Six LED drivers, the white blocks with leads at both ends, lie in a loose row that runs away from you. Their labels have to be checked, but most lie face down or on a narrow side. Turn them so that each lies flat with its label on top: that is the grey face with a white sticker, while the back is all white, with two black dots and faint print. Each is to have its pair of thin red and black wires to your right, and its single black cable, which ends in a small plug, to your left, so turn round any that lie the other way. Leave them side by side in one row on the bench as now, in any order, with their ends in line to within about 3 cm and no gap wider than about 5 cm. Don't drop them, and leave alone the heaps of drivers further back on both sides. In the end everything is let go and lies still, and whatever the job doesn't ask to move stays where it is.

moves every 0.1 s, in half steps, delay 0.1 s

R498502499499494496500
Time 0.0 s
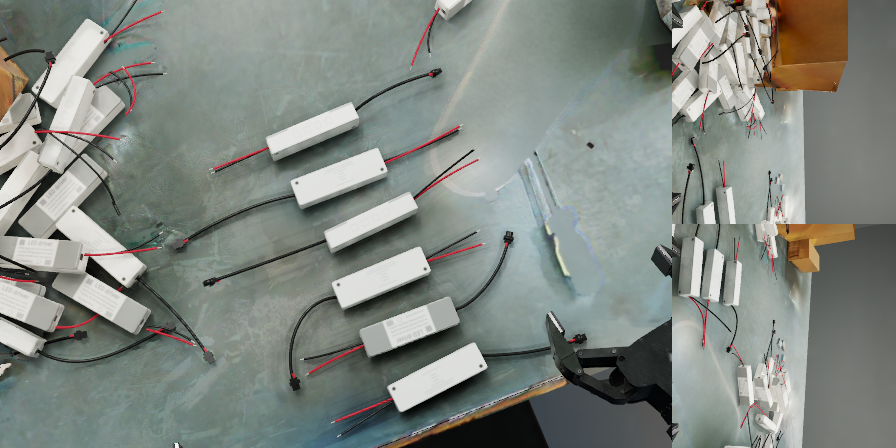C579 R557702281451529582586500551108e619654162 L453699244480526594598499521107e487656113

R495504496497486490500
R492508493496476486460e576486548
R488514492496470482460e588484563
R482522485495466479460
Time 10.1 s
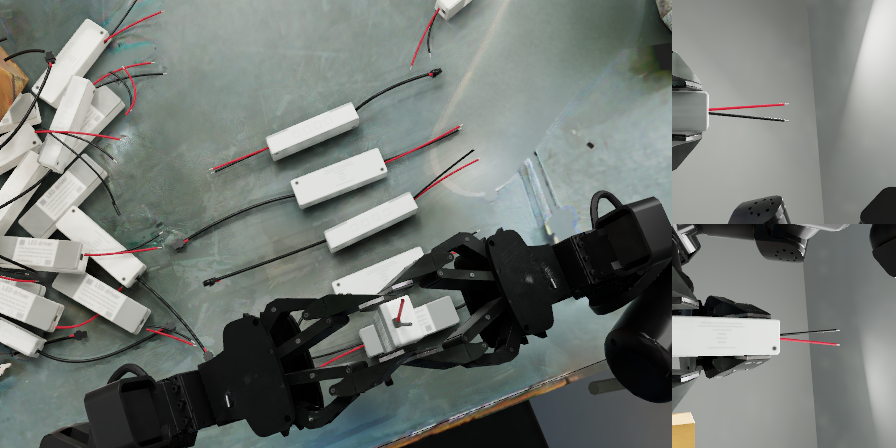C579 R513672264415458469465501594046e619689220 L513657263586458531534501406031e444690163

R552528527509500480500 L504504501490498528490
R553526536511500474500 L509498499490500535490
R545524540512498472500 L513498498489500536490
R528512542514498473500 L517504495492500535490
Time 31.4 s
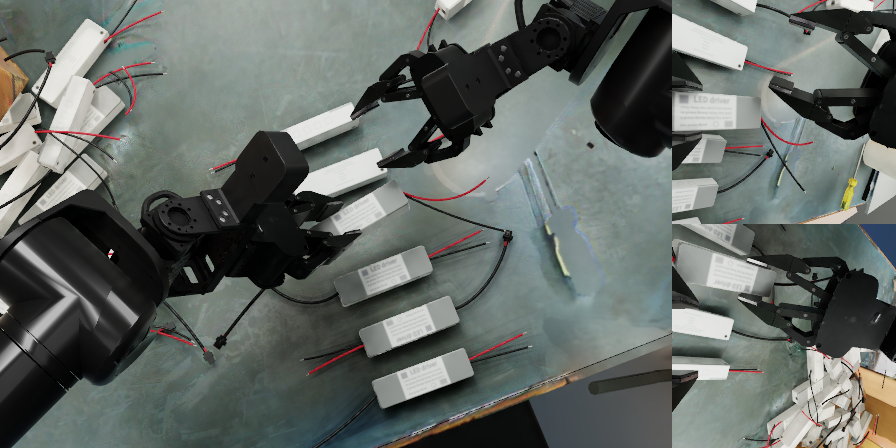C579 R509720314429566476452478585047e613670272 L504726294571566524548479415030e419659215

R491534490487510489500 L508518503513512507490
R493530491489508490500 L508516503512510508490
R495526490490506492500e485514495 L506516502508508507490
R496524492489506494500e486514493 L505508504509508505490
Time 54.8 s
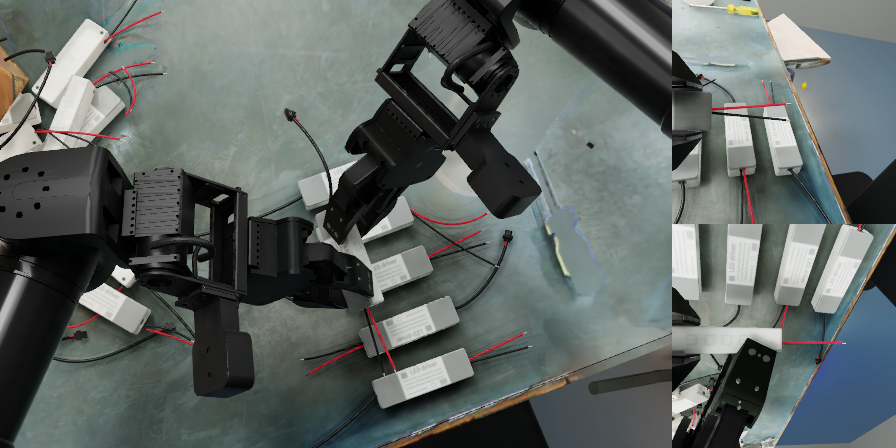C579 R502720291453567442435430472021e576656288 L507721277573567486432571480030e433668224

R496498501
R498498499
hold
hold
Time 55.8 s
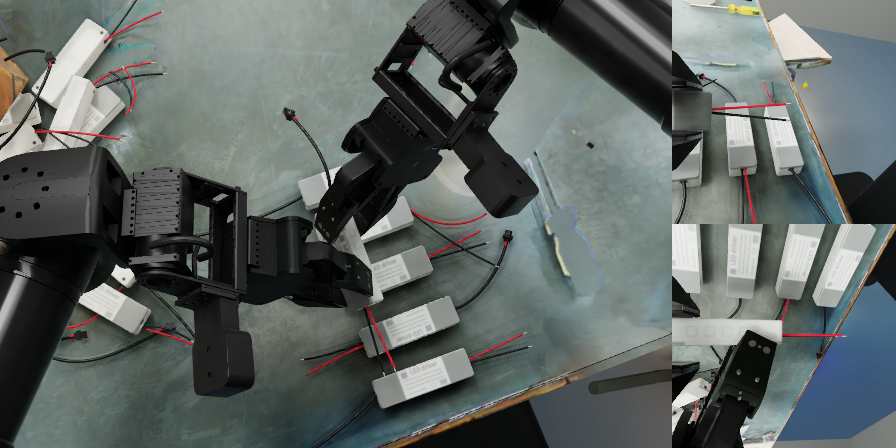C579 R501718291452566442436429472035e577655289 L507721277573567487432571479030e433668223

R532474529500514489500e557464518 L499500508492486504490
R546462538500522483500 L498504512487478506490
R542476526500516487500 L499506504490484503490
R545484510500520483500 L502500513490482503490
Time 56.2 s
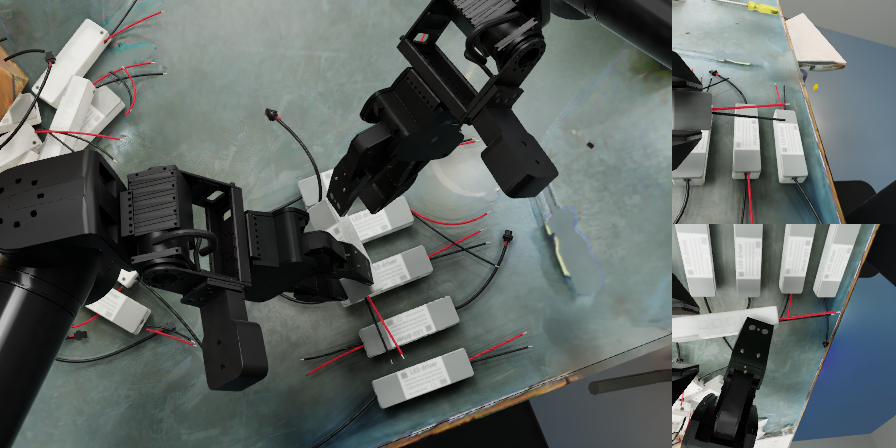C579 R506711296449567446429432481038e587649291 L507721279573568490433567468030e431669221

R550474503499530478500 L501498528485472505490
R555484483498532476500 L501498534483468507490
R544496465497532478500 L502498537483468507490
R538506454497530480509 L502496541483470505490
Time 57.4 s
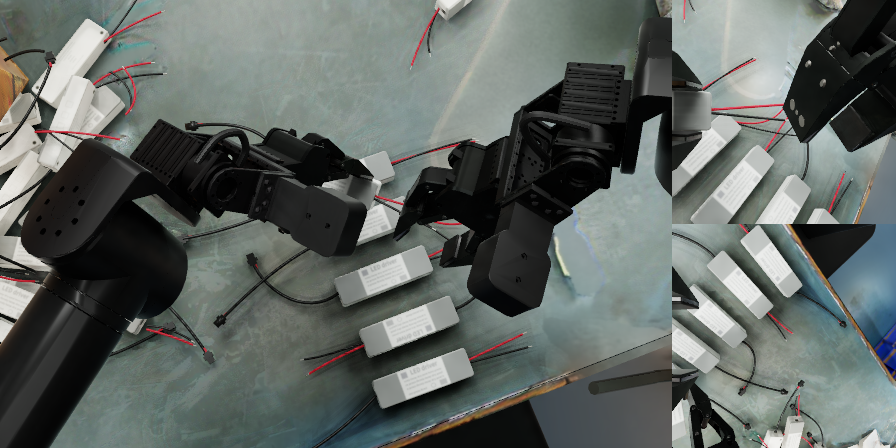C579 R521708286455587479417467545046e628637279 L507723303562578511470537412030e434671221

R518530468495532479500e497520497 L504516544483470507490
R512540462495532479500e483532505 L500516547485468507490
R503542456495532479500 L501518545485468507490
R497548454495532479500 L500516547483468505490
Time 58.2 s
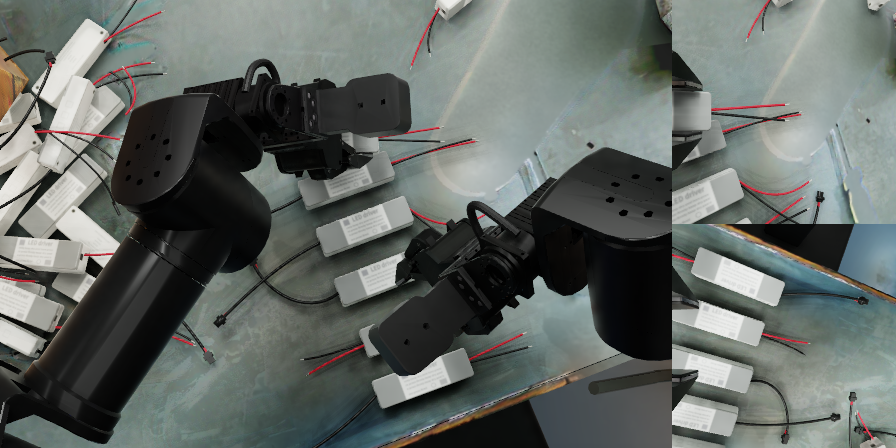C579 R523722275472596492440489579046e616648283 L507731319549586515507513401031e448672231

R492534474496520488500 L500508530490480503490
R494528481496518488500 L498508525490482503490
R496524488497516490500 L495506520492484504490
R496522488498514493500 L501502515495486502490
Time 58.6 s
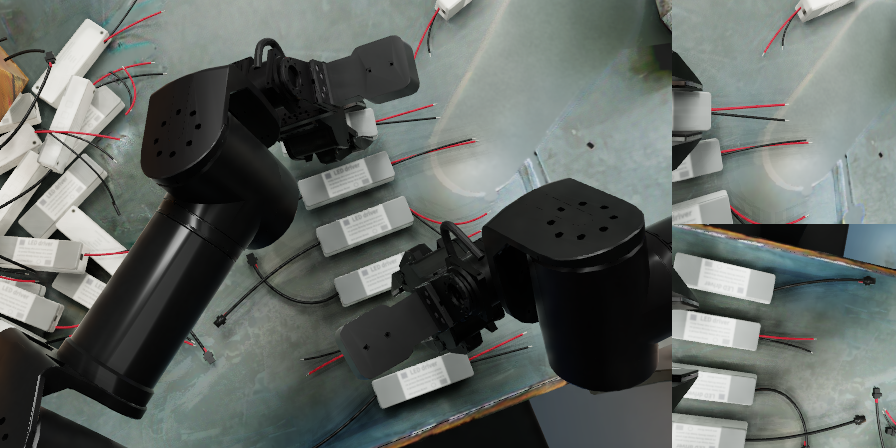C579 R521727272479598495451494587046e607657283 L507733323545588515521506402031e454670236

R500520489496512492500 L498502512495488502490
R500518489496510492500 L500502513495490502490e507480517
R499512496498508495500 L499500510497492501490e499480515
R500512494498510493500 L495500509497492503490
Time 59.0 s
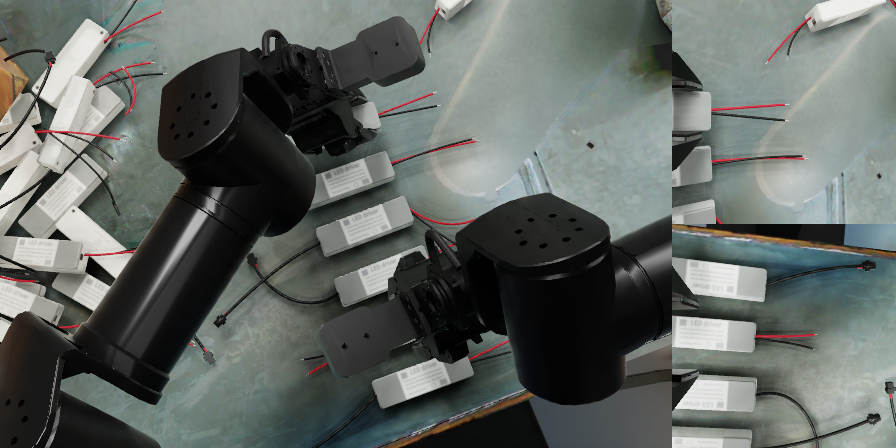C579 R520730270483598495458497591046e601662282 L508734325542589515529503404031e457668238

R500514494499514491500 L497504508492488504490
R498506506500512494500 L499502508495490502490
R497500508501508496500e480482514 L500498506
R501500504e491490507 L497498503
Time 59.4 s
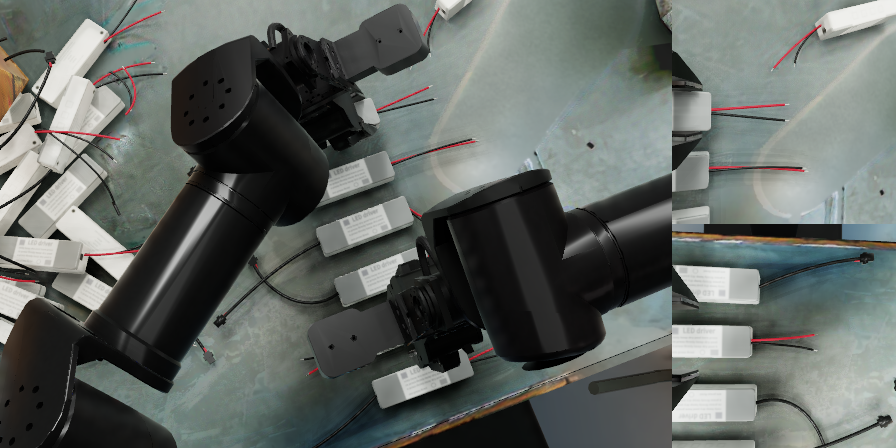C579 R520732269486599495464500593046e596660285 L507735326540591514534500406031e459667240

R501502503 L499496502
R504504501 L499496502
R504504499 L499498502
R504504501
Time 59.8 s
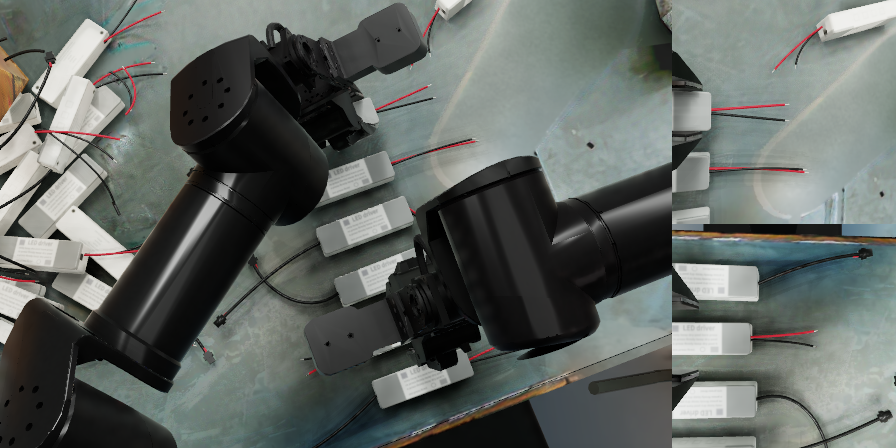C579 R520732269487599495465499594046e595659286 L507735326540591514535500406031e459667240

hold
hold
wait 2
R500512500 L500510500
R501526498500498500500 L500522500
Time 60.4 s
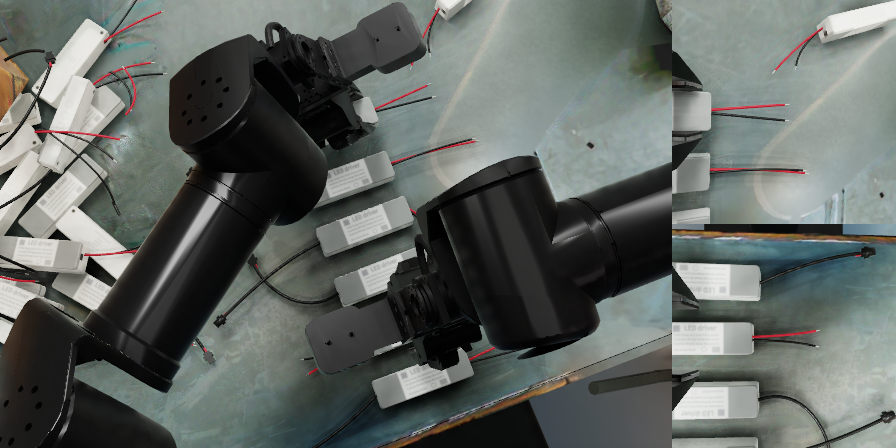C579 R520733269487599496465499594046e596658286 L507735326540591515535500406031e459667240

R503538499 L499534497
R504542499e495484509 L501540496
R504536499e494482511 L501532496
R504530506 L502522494
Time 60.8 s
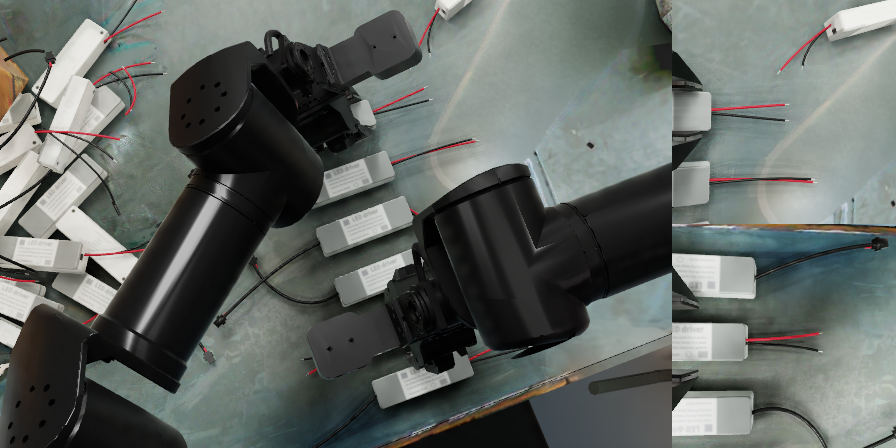C579 R520740269486599495464500593046e595658286 L507741327540590515535500406031e461667240

R500520500 L501512496500500500514e496492505
R500512500 L501510496500500500508e494490506
R498506499500498500460 L493504495499502504506
R499504497500498500460e492482510 L497496497
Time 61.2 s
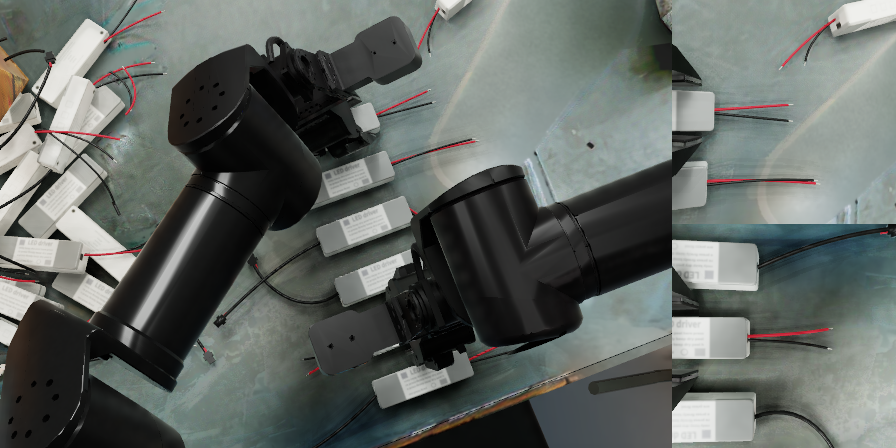C579 R521744270487599496464499593040e595656287 L507742327540590515535500406038e461667241

R498500499500500500466e492480512 L497476497
R501500503500500500471 L498460495
R500488500500500500470 L490446486
R500476500500500500470 L481440476
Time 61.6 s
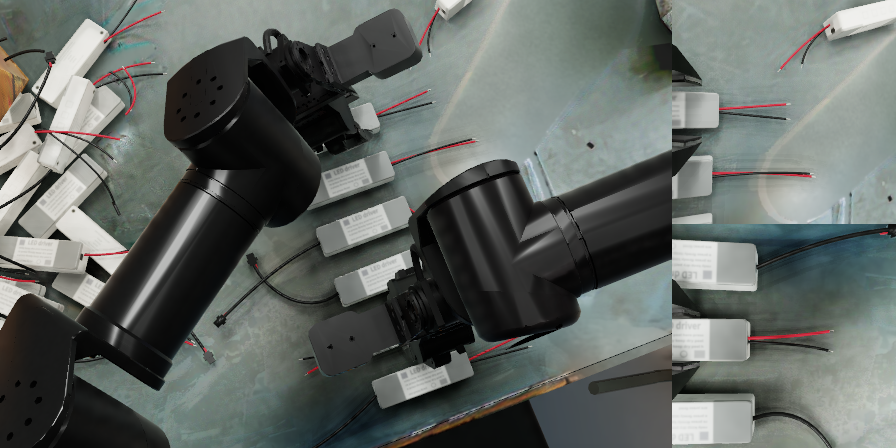C579 R521744270487599495464500593031e594654289 L506737326540591515535500406038e457665241

R496480499 L486462485
R497466501501494496490e483462517 L478462471
R500446500503488492490e470446525 L459450447e422486470
R493440508506484494490 L451456442e418486462
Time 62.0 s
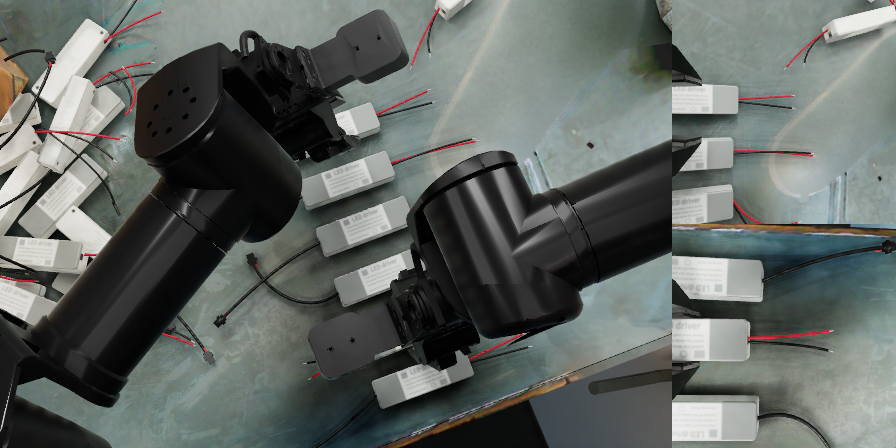C579 R521738269490599495462501592031e592650290 L501727320540590515535500406038e447664237

R496450505507482492490 L455466448
R498462499505484493490 L467480454
R498472499505484493490e460440518 L466492454
R500480500506482489490e452432517 L460500445
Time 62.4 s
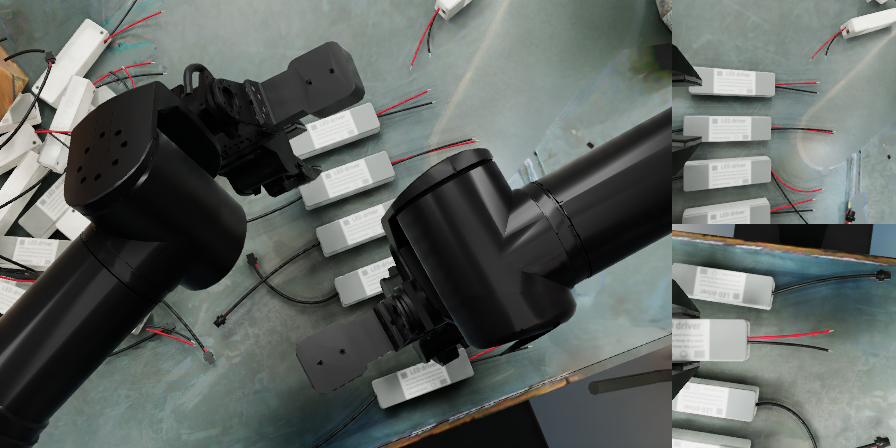C579 R521729269495600497451500587031e586642294 L492720310540590515535501406038e434662229

R499484508507486492490 L465504456
R500492506503478497490 L467502456
R501498503503466499490e481432506 L461502448
R506498502503472499490e482440504 L465504456
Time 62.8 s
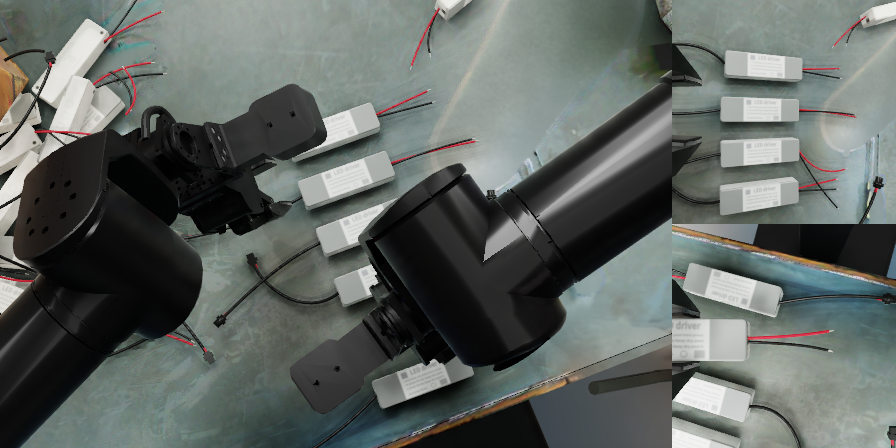C579 R520727269499600499439500579031e580631295 L484720301540591515535500406038e425662221

R507498505503456499490 L467504456
R503500503502432501490 L461502448
R511500504503442497490 L465504456
R514500509503444497490 L467502456
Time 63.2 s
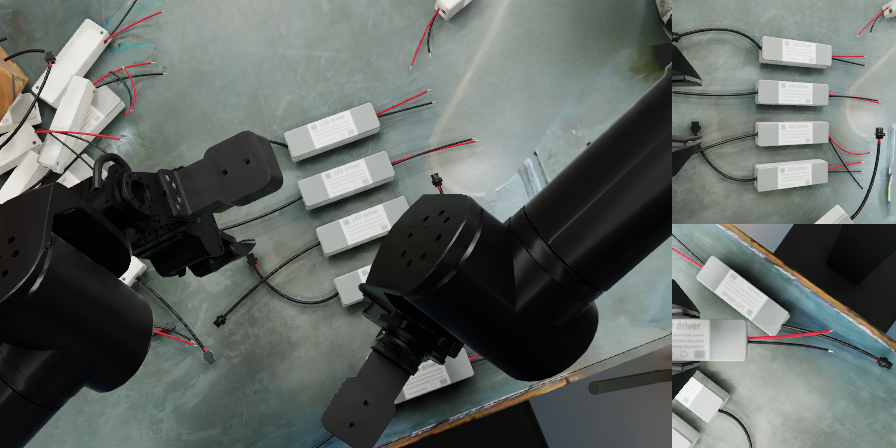C579 R519726269499600499414499551031e576617296 L476720292540591515535500406038e418661210

R506500506501432498490e490450492 L461502448
R512500508501446496490e498468495 L464504457
R508500507503448499490 L467504456
R505500504502432501490 L461502448
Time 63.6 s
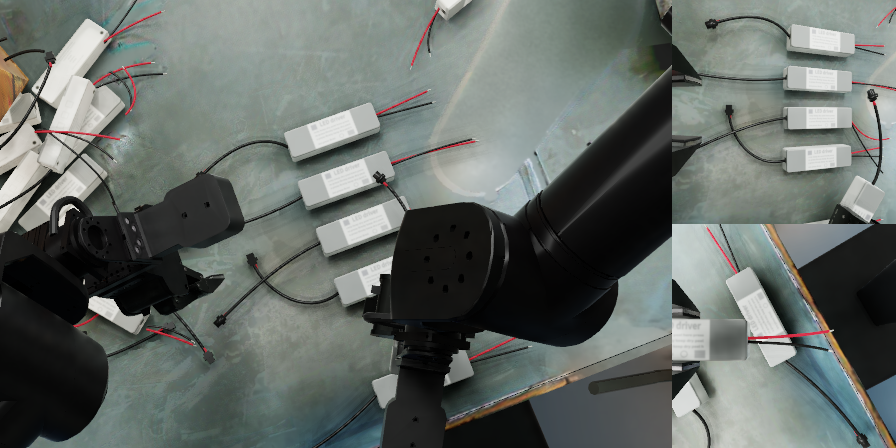C579 R520726269499600500400499510031e574609294 L469720283540590515535500406038e412659201

R508500507501446498490 L464504457
R507500511501444496490e499492497 L465504456
R502500507501428498490e500500500 L461502450
R503502503500450500490 L467504461e489488454
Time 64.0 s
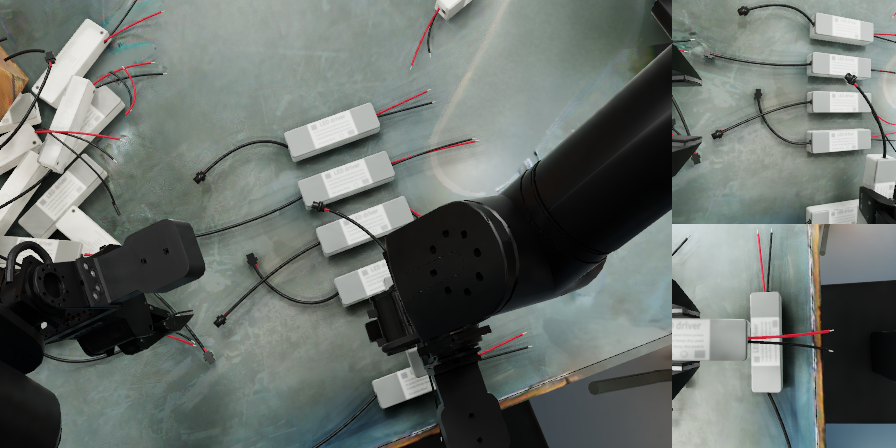C579 R520726269500600500408500462031e571604293 L461720274540590515535500406038e408655190

R503500503500446500490 L478504471e495494466
R504500501498422499490 L481504470
R503498510501412498490e484508498 L486502480
R503498510503412499490e494520504 L495502490
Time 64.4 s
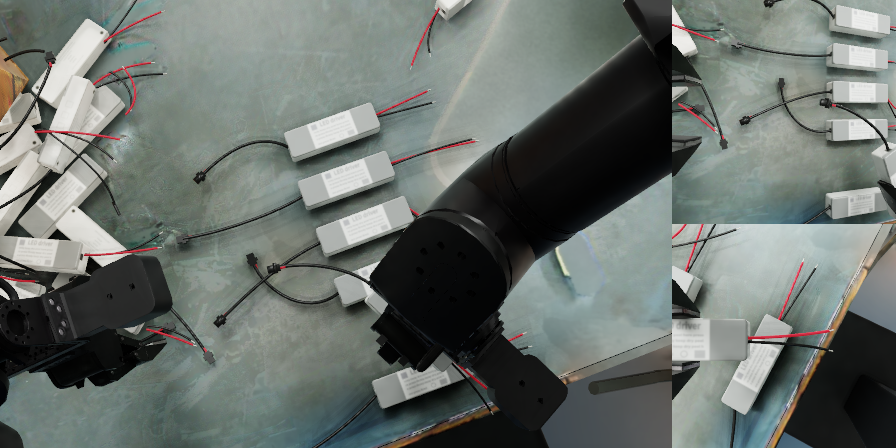C579 R521727269500600500439500421031e566603292 L456720268540591515535500406038e406652183

R496500499498414499490 L501502496
R498498495498412499490 L501504498
R500496500501432498490e495518502
R504496499501450498490e511528510
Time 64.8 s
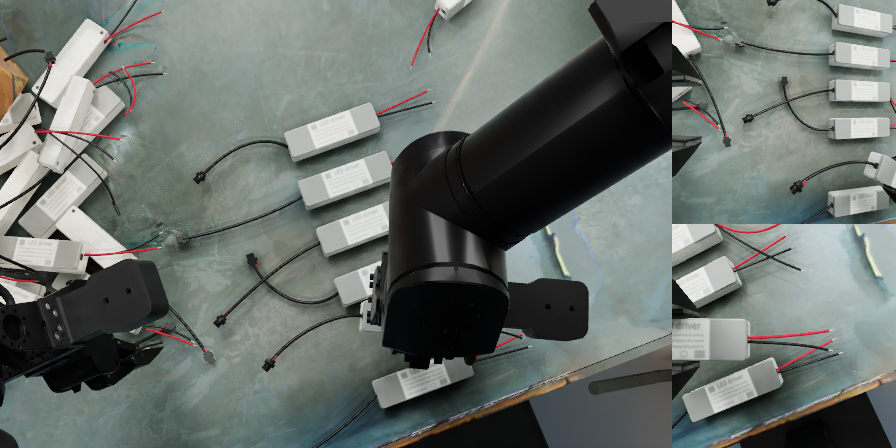C579 R520727270499600501499501400031e562605291 L455720267540591515535500406038e406651182

R498508493498468493490
R501514492501478485490
R499522497500482487490e473540499
R501522498501488490490e492552506
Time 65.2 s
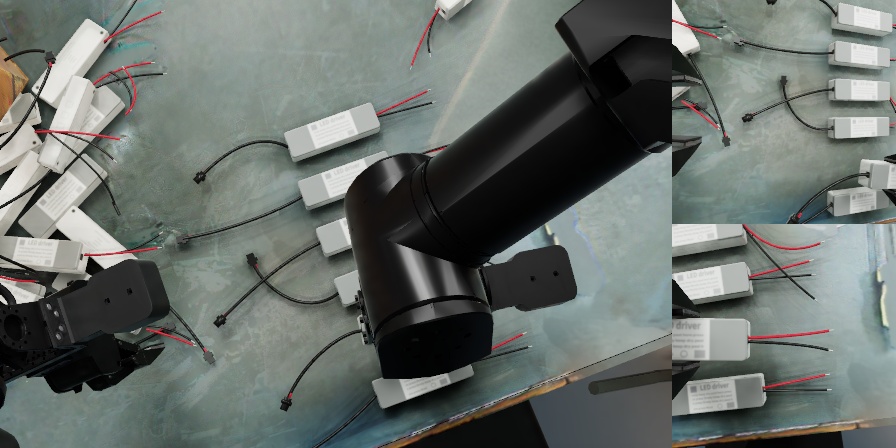C579 R520729270504600503523501403031e559610291 L456720267540590515535500406038e406652182

R501522492498494493490
R500518494498494493490
R504514499500494494490
R507508498500496494490e511540506
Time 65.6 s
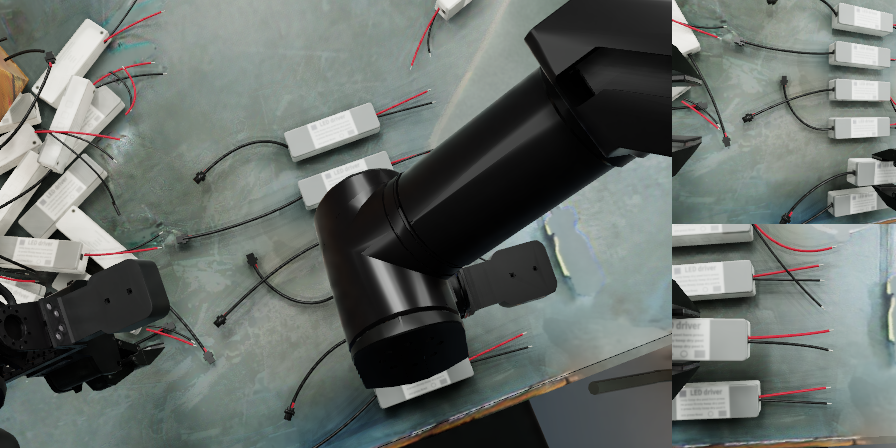C579 R519733270508600504530501404031e556617291 L455720267540591515535500406038e406652182

R509510499501496492490e511548506
R501514492498494495490
R502512494498492493490
R505504498498496493490
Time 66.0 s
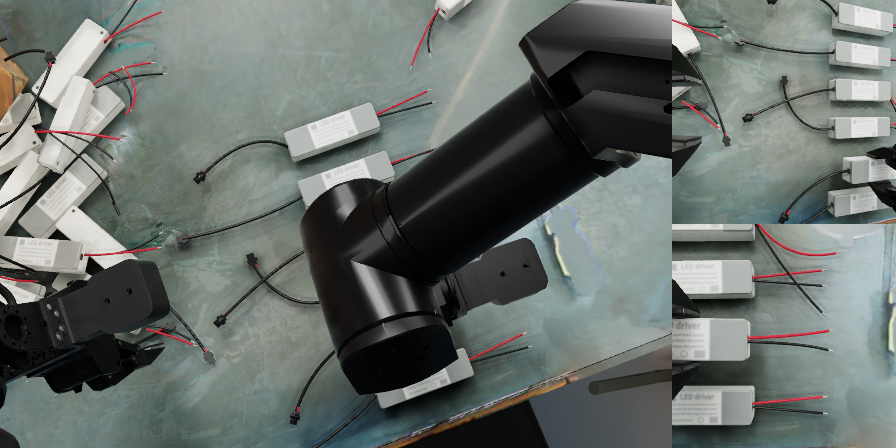C579 R519735270511599505534501406031e556624292 L456720267540591515535500406038e406652182

R506500500e504516501
R508500501e509514503
R504500495
R505498498
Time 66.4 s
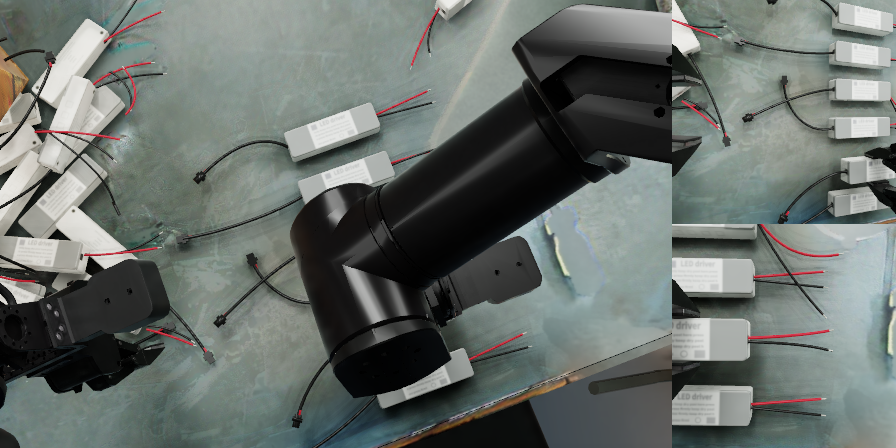C579 R519736270512599505536500407031e556626291 L455720267540591515535500406038e406652182

R505498498
R504498499
R504500501
hold
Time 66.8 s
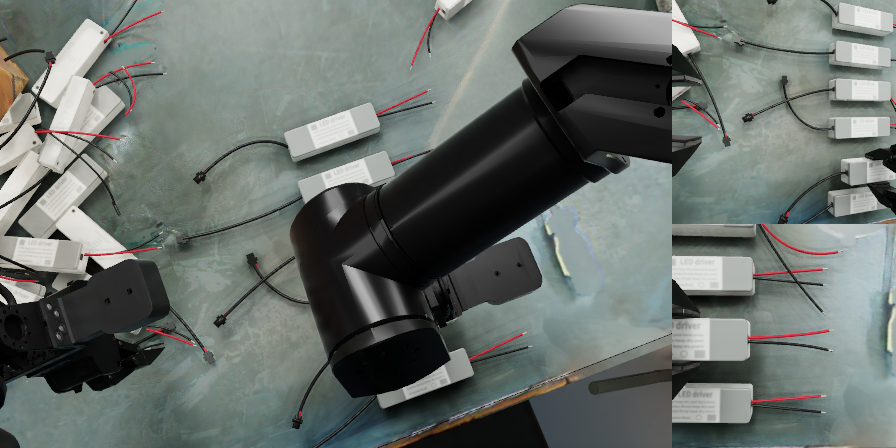C579 R519736270513599505535500406031e556626291 L456720267540591515535500406038e406652182

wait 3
R500512500
R498522499
R499532496e509546499
R499536496e513556498
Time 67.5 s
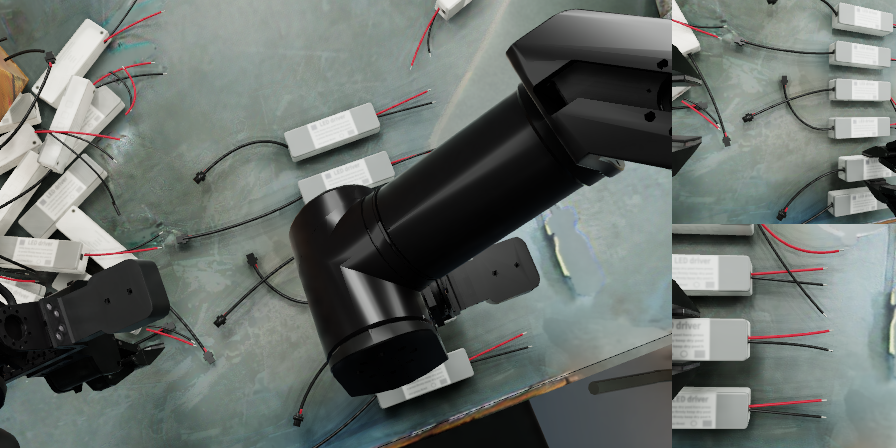C579 R519738270514599505536500407031e555628291 L455720267540591515535500406038e406652182

R499530491
R498518495
R496508499499502502514
R499504497499502502508e511518500
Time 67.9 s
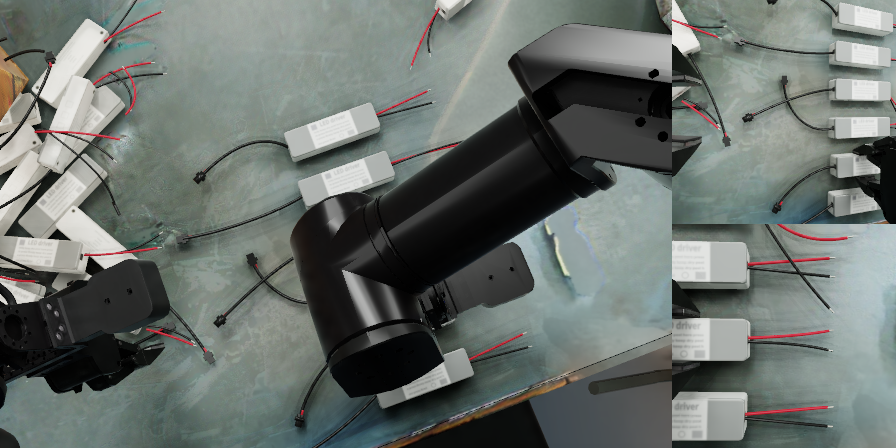C579 R519743270513599505535500406031e557635291 L455720267540591515535500406038e406652182

R501498498500500500506e512516502
R497494497
R496474499
R500458500
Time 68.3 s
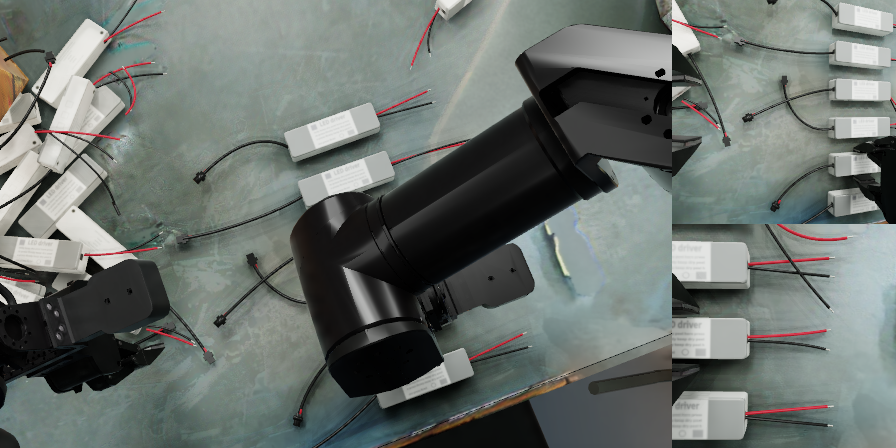C579 R520742270514599505535500406038e558636291 L455720267540591515535500406038e406652182

R512444508
R525438513
R544434520
R556436526
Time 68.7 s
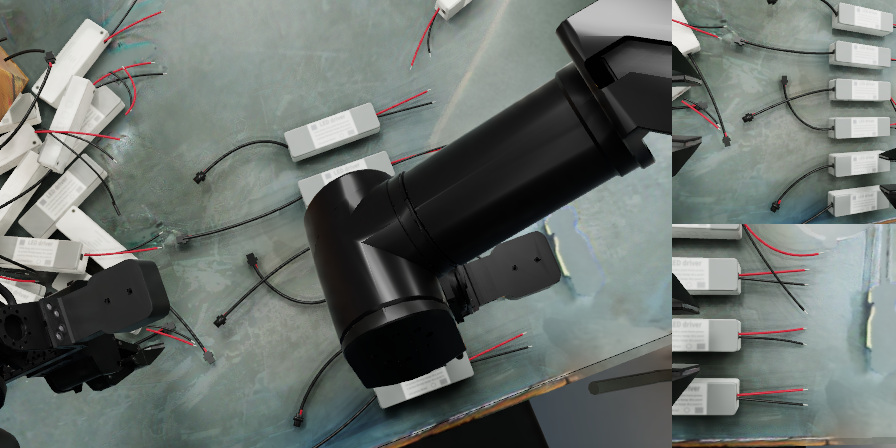C579 R524731271514599505535499406038e564629293 L455720267540591515535500406038e406652182

R560450528
R551466523e559452506
R543478517e544454503
R527486514
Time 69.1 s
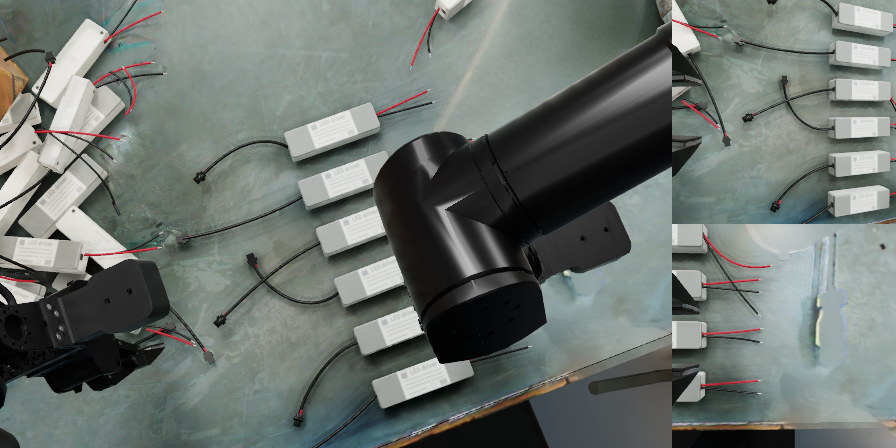C579 R535722275513599504535499406038e576621296 L455720267540591515535500406038e406652182

R522494510
R524498509
R526500509e522478497
R521500507e516474497
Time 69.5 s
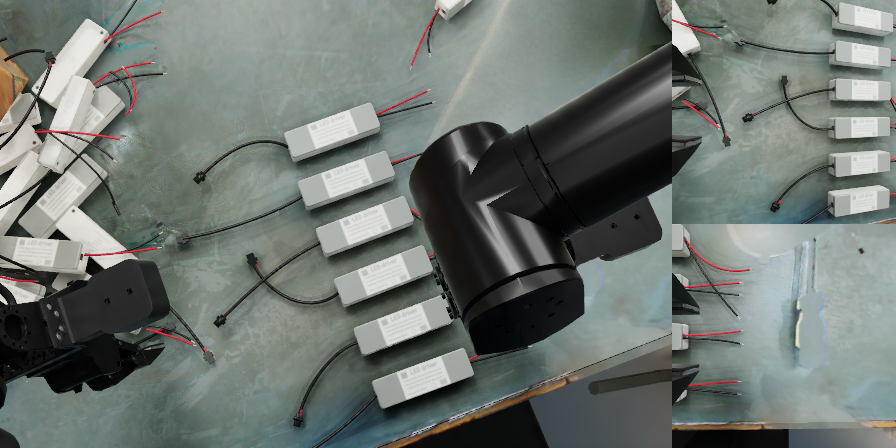C579 R540721277513599505535500406038e581617296 L455720267540591515535500406038e406652182

R517498510
R513498507
R511500504
R513500505
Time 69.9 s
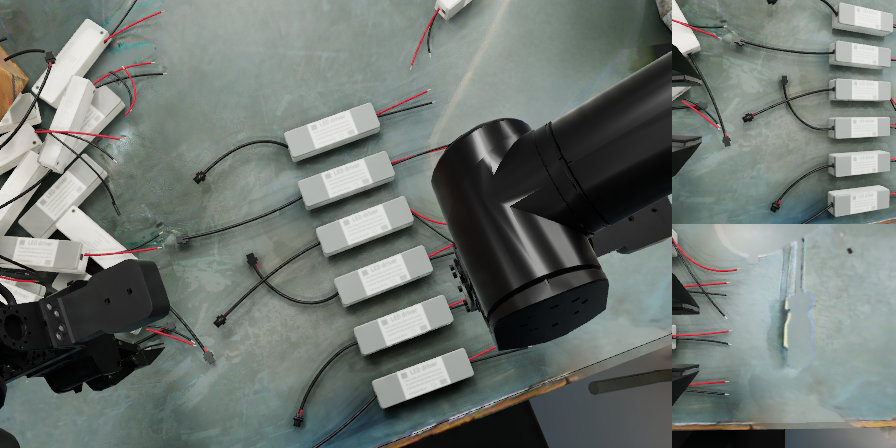C579 R543721279513599505535500406038e584614295 L455720267540591515535500406038e406652182

R515500505e511484498
R511500504e505482498
R505498504
hold
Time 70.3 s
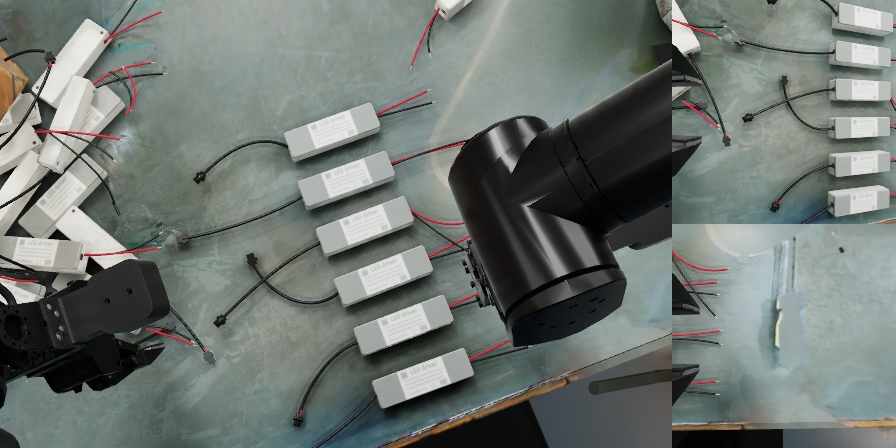C579 R546721280513599505535500406038e585612295 L455720267540591515535500406038e406652182

hold
hold
hold
hold
